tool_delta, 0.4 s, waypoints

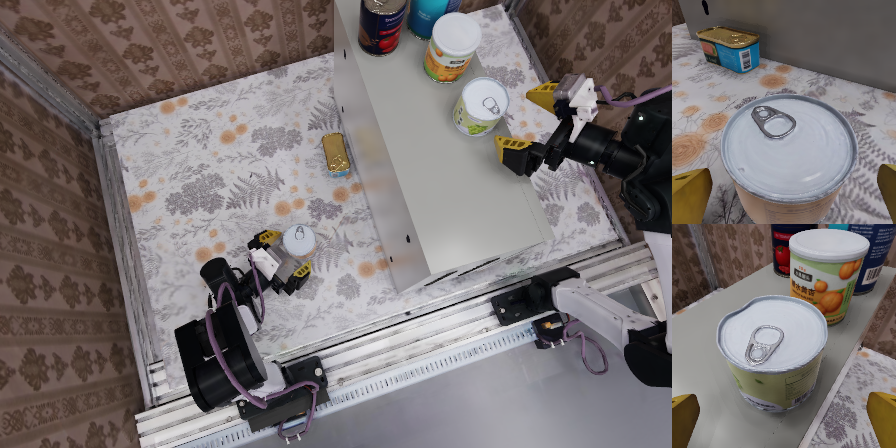R 284 608 321, -74 35 57, 61 1 79, 92. L -101 958 177, 68 27 68, 72 -5 -69, 92. Camera 1006, 0 97 24, 100 0 0

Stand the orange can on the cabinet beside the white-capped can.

R500500500500500500501 L496485531503501507501
